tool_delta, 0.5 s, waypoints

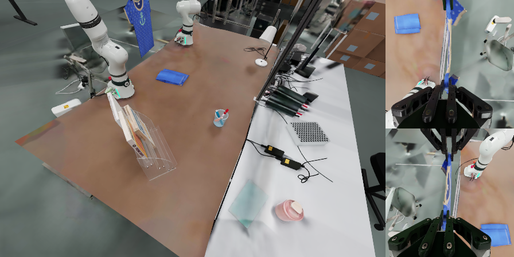R -467 401 1539, 11 92 38, 95 1 -30, 12. L -393 396 1729, 1 100 1, -94 0 35, 12. Camera 869, 7 81 58, 100 -9 0

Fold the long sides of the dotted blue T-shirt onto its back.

R474492571497502503489 L494519579500501497489
